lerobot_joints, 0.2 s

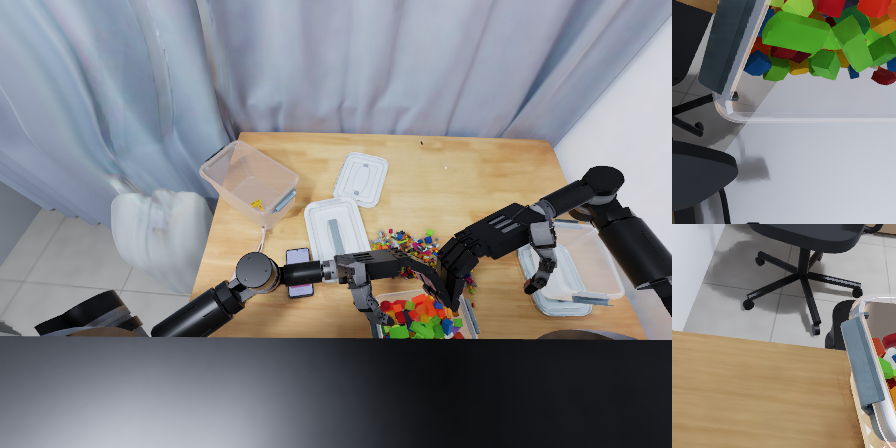R joints 144 -54 -137 -51 125 104 -58, 320 -384 263, -97 25 4, 9 50 -86, 114, tips -36 85 168, 49 205 223, 45 231 198, 43 246 163. L joints 53 94 145 70 74 29 26, 265 -133 241, -69 -62 38, -24 69 69, 113, tips -31 -92 164, 38 -211 208, 30 -235 182, 27 -252 150. Torso joints 18. Base. Camera 114 0 904, 50 1 -86, 1 -100 0
{"right_j1.pos": 144.2, "right_j2.pos": -54.4, "right_j3.pos": -137.3, "right_j4.pos": -51.4, "right_j5.pos": 125.2, "right_j6.pos": 104.5, "right_j7.pos": -57.6, "right_grip.pos": 97, "right_thumb_x.pos": -35.7, "right_thumb_y.pos": 84.8, "right_thumb_z.pos": 167.6, "right_index_x.pos": 49.0, "right_index_y.pos": 205.2, "right_index_z.pos": 223.3, "right_middle_x.pos": 45.2, "right_middle_y.pos": 231.2, "right_middle_z.pos": 197.7, "right_ring_x.pos": 42.5, "right_ring_y.pos": 246.4, "right_ring_z.pos": 163.1, "left_j1.pos": 53.4, "left_j2.pos": 94.3, "left_j3.pos": 145.2, "left_j4.pos": 69.9, "left_j5.pos": 73.6, "left_j6.pos": 28.9, "left_j7.pos": 26.4, "left_grip.pos": 93, "left_thumb_x.pos": -30.6, "left_thumb_y.pos": -92.4, "left_thumb_z.pos": 164.4, "left_index_x.pos": 38.2, "left_index_y.pos": -210.9, "left_index_z.pos": 207.7, "left_middle_x.pos": 30.3, "left_middle_y.pos": -235.1, "left_middle_z.pos": 181.6, "left_ring_x.pos": 27.2, "left_ring_y.pos": -252.2, "left_ring_z.pos": 149.5, "t1.pos": 17.8, "forward.pos": 0.0, "left.pos": 0.0, "turn_left.pos": 0.0}

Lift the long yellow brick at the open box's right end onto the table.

{"right_j1.pos": 144.2, "right_j2.pos": -54.4, "right_j3.pos": -137.3, "right_j4.pos": -51.4, "right_j5.pos": 125.2, "right_j6.pos": 104.5, "right_j7.pos": -57.6, "right_grip.pos": 98, "right_thumb_x.pos": -35.6, "right_thumb_y.pos": 84.5, "right_thumb_z.pos": 168.1, "right_index_x.pos": 48.8, "right_index_y.pos": 205.1, "right_index_z.pos": 223.2, "right_middle_x.pos": 45.0, "right_middle_y.pos": 231.2, "right_middle_z.pos": 197.8, "right_ring_x.pos": 42.8, "right_ring_y.pos": 246.6, "right_ring_z.pos": 163.2, "left_j1.pos": 53.4, "left_j2.pos": 94.3, "left_j3.pos": 145.2, "left_j4.pos": 69.9, "left_j5.pos": 73.6, "left_j6.pos": 28.9, "left_j7.pos": 26.4, "left_grip.pos": 94, "left_thumb_x.pos": -30.9, "left_thumb_y.pos": -92.4, "left_thumb_z.pos": 164.2, "left_index_x.pos": 38.0, "left_index_y.pos": -210.7, "left_index_z.pos": 207.5, "left_middle_x.pos": 30.8, "left_middle_y.pos": -235.3, "left_middle_z.pos": 181.7, "left_ring_x.pos": 27.3, "left_ring_y.pos": -252.4, "left_ring_z.pos": 149.7, "t1.pos": 17.8, "forward.pos": 1.1, "left.pos": 2.0, "turn_left.pos": 1.1}
